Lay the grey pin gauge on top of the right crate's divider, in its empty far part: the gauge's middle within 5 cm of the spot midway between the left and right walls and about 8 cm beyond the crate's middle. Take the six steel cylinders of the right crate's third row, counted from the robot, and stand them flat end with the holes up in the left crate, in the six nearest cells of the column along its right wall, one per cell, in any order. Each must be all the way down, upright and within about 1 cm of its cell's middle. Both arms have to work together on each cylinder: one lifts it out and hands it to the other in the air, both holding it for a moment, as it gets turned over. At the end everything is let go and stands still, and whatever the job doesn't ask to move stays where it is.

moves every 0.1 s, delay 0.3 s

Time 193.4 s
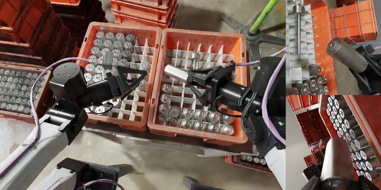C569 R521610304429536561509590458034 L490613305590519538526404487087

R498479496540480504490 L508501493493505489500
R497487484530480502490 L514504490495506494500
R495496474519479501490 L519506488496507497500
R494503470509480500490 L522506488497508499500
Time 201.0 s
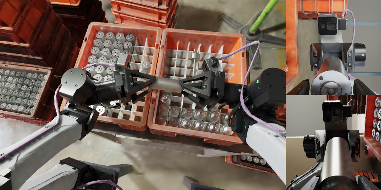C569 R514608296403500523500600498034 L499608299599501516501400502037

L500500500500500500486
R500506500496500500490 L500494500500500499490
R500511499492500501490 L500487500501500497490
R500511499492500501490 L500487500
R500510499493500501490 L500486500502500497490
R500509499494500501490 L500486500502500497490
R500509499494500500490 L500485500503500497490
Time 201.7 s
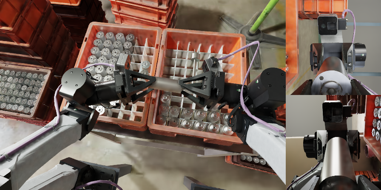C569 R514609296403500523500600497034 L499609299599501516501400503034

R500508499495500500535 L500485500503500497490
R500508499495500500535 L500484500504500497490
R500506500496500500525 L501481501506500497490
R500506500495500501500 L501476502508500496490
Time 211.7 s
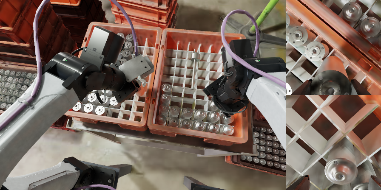C569 R548643294500600509557507418054 L483626305537589525550503414034

L499503499
L499503499
L499503499
R500503499498500500500 L499507499498500501490
R500507499497500500500 L499510499497500502490
R500514498494500500500 L499515499496500503490
R500521497492500500500 L499518500495500503490
R500522497491500500500 L499520500494500504490
R500519498492501500500 L499520500494500504490
R500512499495501501500 L499519500494500504490
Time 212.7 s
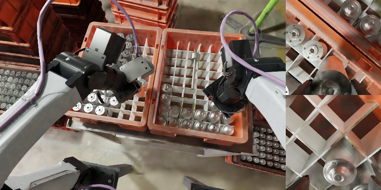C569 R548645293500600506557505418054 L483629305536590522550501414034

R498508499497501502500 L499519500494500504490
R497504500498500502465 L499519499494500504490
R497504500498500503465 L498519498494500504490
R497504499498500503481 L498515498494500504490
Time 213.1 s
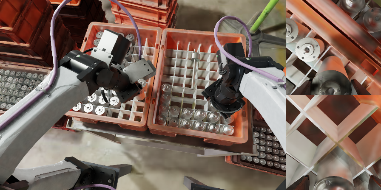C569 R549650293502600500557499418054 L483634305533593517550498414034

R497504498497500503485 L498513498495500503490
R496500501500500503485 L498509500496500503490
R495498504501500503485 L498505501497500502490
R495495505502500503490 L498502501497500502490
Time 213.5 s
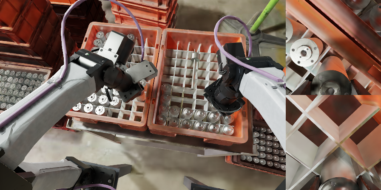C569 R549650293502600501557499418034 L484639306531594513550495414034

R494493507504500504490 L498500502
R494493507503500504490 L498495501
R494493507503500503490 L498491501
R495493507503500503490 L498489499
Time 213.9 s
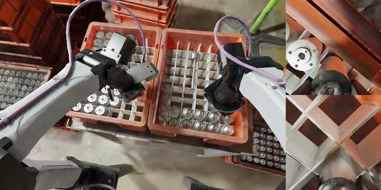C569 R549650293502600501557499418034 L484641306530595511550494414034

R495493507503500503490 L497491498
R495493507504500503490 L497494498
R495493507504500503490 L497495498
R495493507503500503490 L497496498
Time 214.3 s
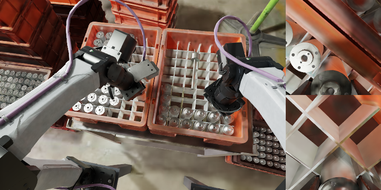C569 R549650293502600501557499418034 L485640307531595511550494414034

R494493507503500503490 L497496498
R494493507503500503490 L497496498
R494493507503500503490 L497496498
R494493507503500504490 L497496498
R494494507503500503490 L497496498
R495493507503500503490 L497497498
R495494507503500503490 L497500497
R495494507503500503490 L497502497
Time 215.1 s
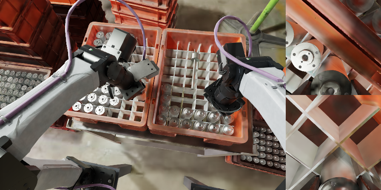C569 R549650293502600501557499418034 L485639307531595511550494414034

R495493507503500503490 L497503498
R495494507503500503490 L498502499
R495494507503500503490 L498502499
R495494507503500503490 L498502500
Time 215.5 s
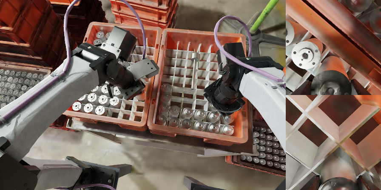C569 R549650293502600501557499418034 L484638307530595510550493414034

R495494507503500503490 L498501500
R495493507503500503490 L498501500
R495494507503500503490 L498501500
R496494507503500503490 L498501500
R496494506503500502490 L498501500
R496494506503500502490 L498501500
R496494506503500502490
R496494506503500502490
R496494506503500502490
R496494506503500502490
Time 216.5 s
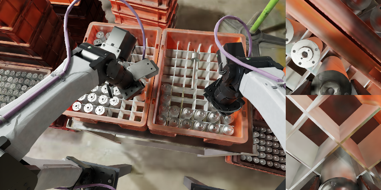C569 R548650293502600501557500418034 L484638307530595510550493414034

R496492507504500502490 L500507499502500500490
R496490507505500502490 L499513498503500499490
R496491506504500502490 L499521498505500498490
R497492505504499502490 L498525496507500498490
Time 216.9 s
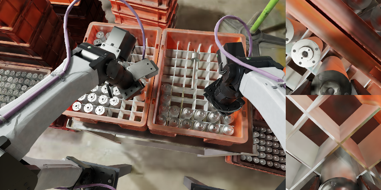C569 R548649293502600501556500417034 L484638307530595510550493414034

R497492505504499502490 L499520497508500497490
R497492505504499502490 L499514497508500497490
R497492505504499502490 L500510498506500497490
R497492505504499502490 L501510499505500498490
